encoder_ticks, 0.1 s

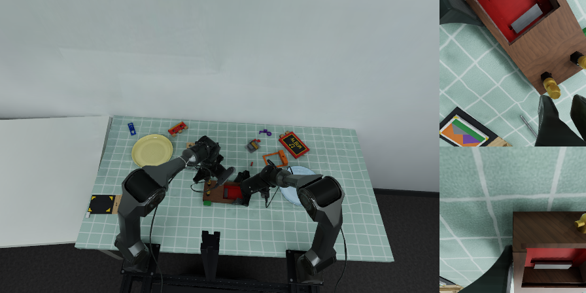R joints 30 109 -50 58 30 67, 261 -41 19, 1 50 -87, -100 3 1, 86. L joints -38 108 -79 0 65 90, 289 72 99, 0 -1 -100, -76 65 -1, 23. Camera -141 30 1025, 53 1 -85, 6 -100 3
2388,3293,1479,2711,2392,2813,86,1619,3272,1146,2052,2785,3070,23

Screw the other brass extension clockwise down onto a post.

2388,3293,1479,2711,2392,2813,80,1620,3271,1147,2049,2787,3050,23
